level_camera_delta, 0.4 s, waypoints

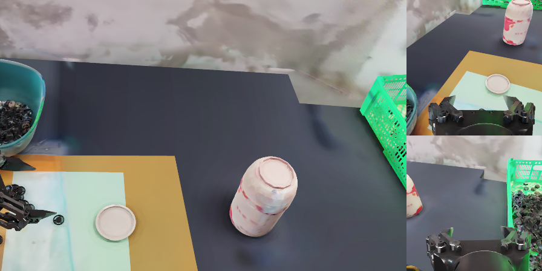R 602 623 386, -41 59 69, 87 4 49, 88. L -126 670 401, 63 64 43, 54 4 -84, 88. Camera 780, 16 76 63, 98 -20 0

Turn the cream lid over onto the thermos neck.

L591563515491554516500
